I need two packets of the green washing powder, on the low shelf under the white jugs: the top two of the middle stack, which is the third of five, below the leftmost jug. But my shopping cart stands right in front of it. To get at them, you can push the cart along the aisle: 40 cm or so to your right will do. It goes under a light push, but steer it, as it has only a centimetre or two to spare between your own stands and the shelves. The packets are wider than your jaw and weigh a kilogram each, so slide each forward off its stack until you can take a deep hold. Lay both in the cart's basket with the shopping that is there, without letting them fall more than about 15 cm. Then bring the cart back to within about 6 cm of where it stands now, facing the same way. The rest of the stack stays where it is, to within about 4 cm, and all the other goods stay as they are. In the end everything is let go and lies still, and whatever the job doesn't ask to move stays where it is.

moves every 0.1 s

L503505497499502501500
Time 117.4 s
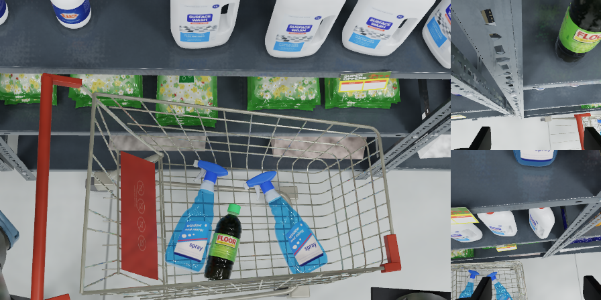C573 R619652341502589545600500494088 L390652353506588546600497493087

L506511495498504503500
L513526487495511507500
L518537482493515510500
L527553473490522513500
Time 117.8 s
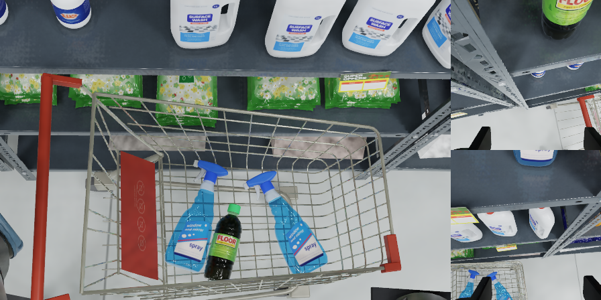C573 R619652341502589545600500494088 L395662348504592539598505479087

L532562469488525516500
L535569466487528518500
L535569466487529518500
L535568466487528517500
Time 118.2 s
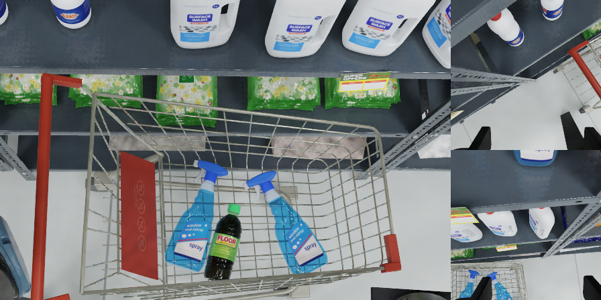C573 R619652341502589545600500494088 L408687337495597523582517446087

L534568466487528517500
L533567467487527517500
L532566468488527517500
L532564469488526516500
